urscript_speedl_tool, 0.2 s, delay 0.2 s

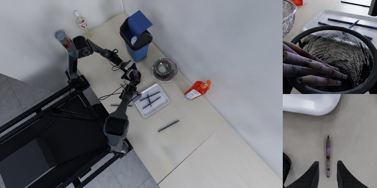R -110 855 254, -20 95 23, -75 1 -66, 25. L -56 844 372, 72 41 -56, -61 0 -79, 86. Camera 911, 0 97 26, 100 0 0

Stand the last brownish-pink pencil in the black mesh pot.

speedl(in_tool([0.014, -0.001, 0.083, 0.00, 0.00, 0.00]), a=5) # right
rq_move(189) # right
speedl(in_tool([0.000, 0.000, 0.000, 0.00, 0.00, 0.00]), a=5) # left
rq_move(77) # left
